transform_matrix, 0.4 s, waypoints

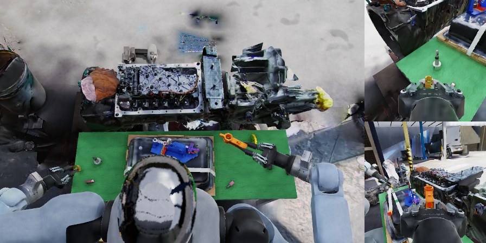R 303 -258 726, 41 86 -30, 89 -45 -10, 22. L 216 420 545, 58 -38 -72, -63 -77 -10, 21. Camera -28 -38 1726, 38 1 -92, 6 -100 1
right matrix: 0.223 0.886 0.406 0.303 0.227 -0.453 0.862 -0.258 0.948 -0.100 -0.302 0.726; gripper: 0.022
left matrix: 0.516 -0.627 0.584 0.216 -0.513 -0.772 -0.377 0.420 0.687 -0.105 -0.719 0.545; gripper: 0.021

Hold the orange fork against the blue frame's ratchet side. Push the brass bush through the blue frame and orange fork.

right matrix: 0.080 0.962 0.259 0.328 0.329 -0.271 0.904 -0.218 0.941 0.013 -0.339 0.778; gripper: 0.000
left matrix: 0.461 -0.664 0.589 0.226 -0.568 -0.730 -0.379 0.418 0.682 -0.160 -0.714 0.549; gripper: 0.000
